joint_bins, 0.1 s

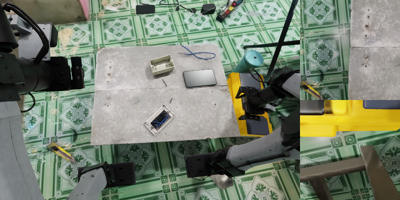R joints -42 107 60 -50 -3 58, 215 -383 -13, -5 13 -99, -98 17 7, 98. L joints 12 77 98 -83 6 12, 277 249 298, 46 0 -89, -2 -100 -1, 98. Camera 79 64 668, 29 -7 -95, -10 -99 4

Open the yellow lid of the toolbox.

128 130 126 132 128 128 255 128 128 128 128 128 128 255
